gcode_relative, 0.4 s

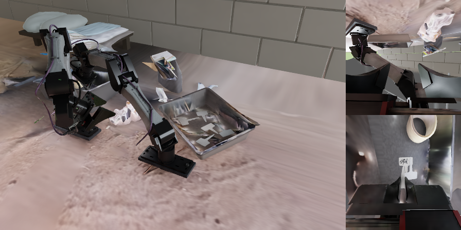R 222 361 110, 20 62 -76, 97 -5 22, 11. L 2 35 197, 65 -34 -68, 51 86 6, 87. Camera -699 -635 790, 73 39 -56, 47 -88 -1

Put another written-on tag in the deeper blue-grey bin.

T1 G91 G1 X0.2 Y2.2 Z-13.8 A-0.7 B0.1 C0.0 S0.0
